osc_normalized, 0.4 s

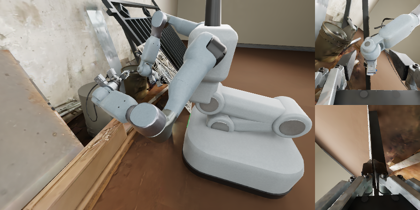R 306 -375 300, -45 -67 -60, 76 7 -64, 4. L 468 39 528, 11 -99 4, -77 -6 64, 59. Camera 0 819 860, 26 -80 -55, -95 -31 0

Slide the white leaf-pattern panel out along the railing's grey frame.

[-0.015, 0.049, 0.012, 0.000, 0.000, 0.000, 1.00, 0.000, 0.000, 0.000, 0.000, 0.000, 0.000, -0.19]
